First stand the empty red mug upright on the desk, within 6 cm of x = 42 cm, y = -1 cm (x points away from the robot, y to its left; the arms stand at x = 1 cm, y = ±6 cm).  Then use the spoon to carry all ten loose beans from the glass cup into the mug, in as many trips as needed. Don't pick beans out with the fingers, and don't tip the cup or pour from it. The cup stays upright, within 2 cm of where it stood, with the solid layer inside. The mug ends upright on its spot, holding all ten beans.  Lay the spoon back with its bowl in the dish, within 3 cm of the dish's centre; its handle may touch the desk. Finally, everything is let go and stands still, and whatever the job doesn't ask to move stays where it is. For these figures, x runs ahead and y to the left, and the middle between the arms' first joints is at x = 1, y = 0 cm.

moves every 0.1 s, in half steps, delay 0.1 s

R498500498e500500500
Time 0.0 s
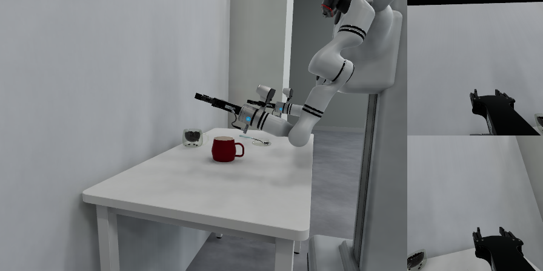C510 R563526660410486542540516590062e644491601 L497509493411470534532512594062e592488460

R491500492498496500500e498500500
R480502479496490499500e495498503
R468502469496484497500e494496507
R460502459495480497500e492496509
R453502451495476497500e492494511
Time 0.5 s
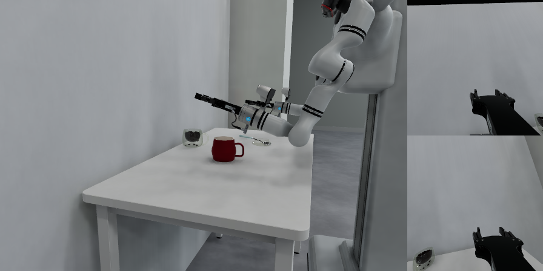C510 R558526655406488533531519593062e643491600 L497509493411470534532512594062e592488460

R447506440493472496500e490492516
R448504436491468494500e487492514
R447504430491466492500e485496505
R445508419492464488500e483496503
R445510413493462486500e481496502
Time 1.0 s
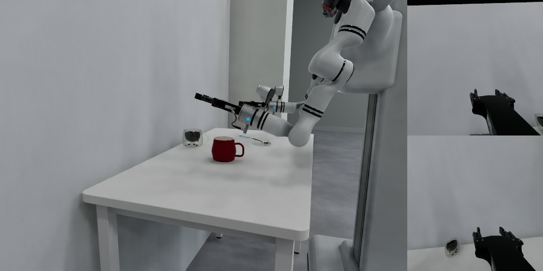C510 R544528636400497504503527596062e639490602 L497509493411470534532512594062e592488460

R450512408493460484500e480492506
R455516405494460480500e478492508
R460516408496462479500e479492502
R465520403497462475500e477492501
R473524406499462473500e475490503
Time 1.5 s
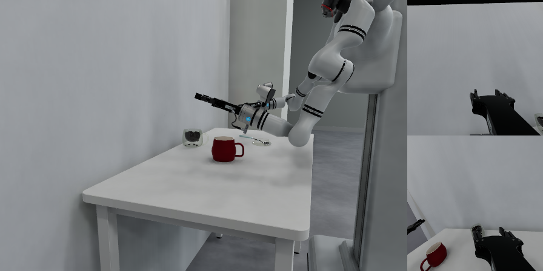C510 R534532613405513472478535591062e634488602 L497509493411470534532512594062e592488460

R478524412504464472500e473488503
R483526415507468469500e476490499
R485524423512470470500e476492497
R491528427514472470500e473488501
R493526437516476471500e473486501
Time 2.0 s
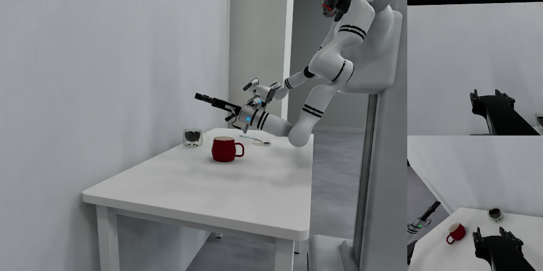C510 R530540589426540446462542583062e628486603 L497509493411470534532512594062e592488460

R493522447520480473500e474488499
R493520454523482476500e474486499
R490516459527486479500e474486499
R487510465528488483500e474486499
R484504468527490487500e474484499
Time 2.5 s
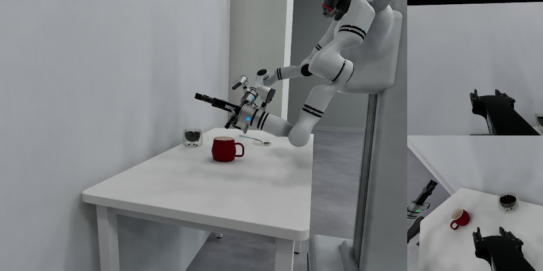C510 R529547575449568447459535584062e621482603 L497509493411470534532512594062e592488460

R483500472529492490500e474484497
R479494471529494496500e474484497
R478490469527494499500e476484497
R478488469524494501500e475482495
R476484466523496505500e477482495
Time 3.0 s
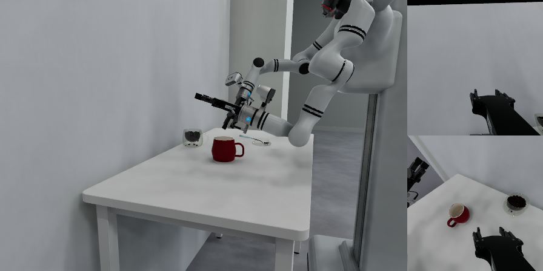C510 R526547567457582464458517589062e614478602 L497509493411470534532512594062e592488460

R477480463523496509500e478484495
R482478461520496510500e478484495
R484478460516494510500e479484494
R485480456514494511500e479484494
R489480455512496513500e481484494
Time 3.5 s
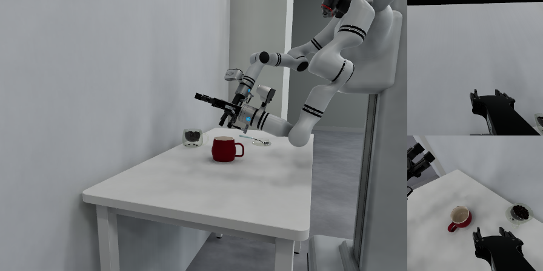C510 R522544556452584476455500589062e609474600 L497509493411470534532512594062e592488460

R493480454510494512500e485486495
R496482458508494510500e485486495
R499484457506494509500e485486495
R500486459506492509500e489488496
R503488464504492509500e491490496
